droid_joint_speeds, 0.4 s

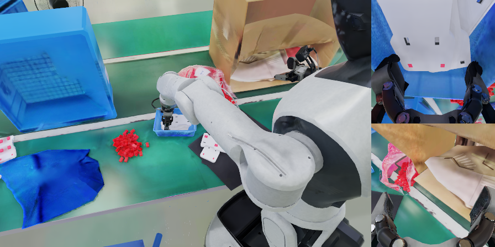R joints -119 -81 123 -126 -60 -34 22, 358 -348 215, 94 24 -24, 25 -97 -1, 120. L joints 0 -98 74 -31 48 -45 15, 546 150 31, 9 7 -99, -81 59 -3, 94. Camera -57 514 976, 46 -37 -81, -62 -79 0

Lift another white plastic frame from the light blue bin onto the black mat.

[0.00, 0.00, 0.00, 0.00, 0.00, 0.00, 0.00, 0.00, 0.01, 0.00, 0.00, 0.01, 0.00, 0.00, 0.00, 0.23]
